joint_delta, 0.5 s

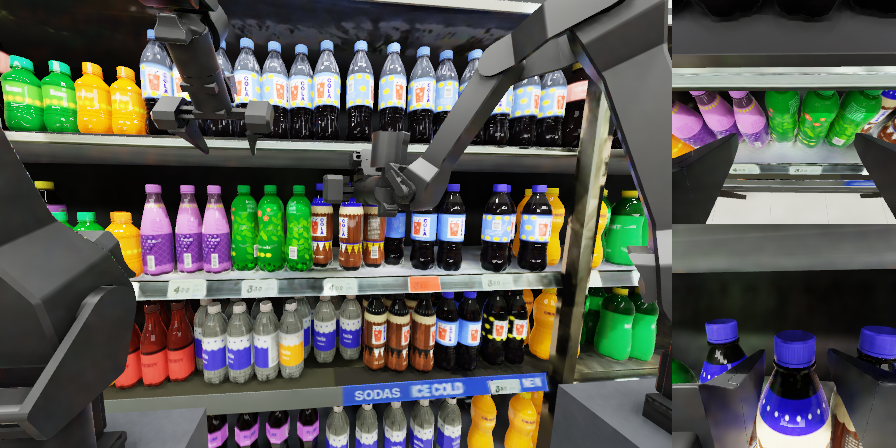R joints 35 107 52 59 25 -2, 460 -17 216, 98 17 6, 17 -99 0, 46. L joints -1 69 73 -44 -1 0, 352 250 287, 77 1 -64, 1 -100 0, 86. Camera -134 77 194, 99 -8 -11, -8 -100 1

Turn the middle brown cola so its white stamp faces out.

R501514520492502500472
